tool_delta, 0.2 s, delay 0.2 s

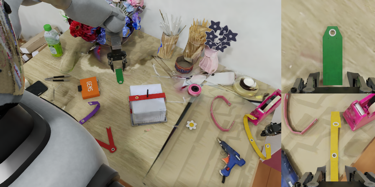R 465 734 351, -4 97 23, 99 0 14, 32. L -114 836 759, 1 100 -5, -98 0 -19, 48. Camera 848, 0 81 59, 100 0 0

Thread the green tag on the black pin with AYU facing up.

R500500500500500500501 L500498502500500500478
